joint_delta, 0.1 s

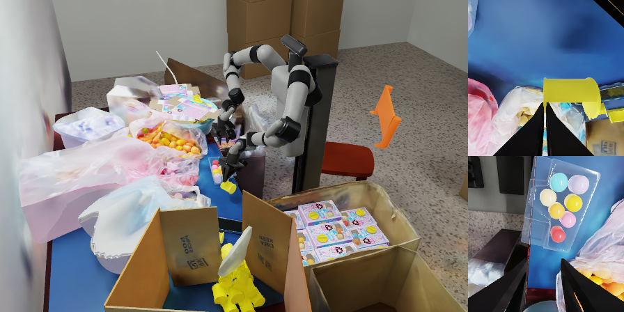R joints -46 59 -78 -144 -24 72 -63, 286 -114 177, 1 1 -100, 100 5 2, 36. L joints -57 42 -101 -117 -67 32 -68, 350 88 104, 42 20 -89, -46 89 -2, 2. Camera 856 1552 1296, -29 -77 -56, -94 35 0

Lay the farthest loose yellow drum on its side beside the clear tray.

R500500500500500500500499 L518470486508490500498498
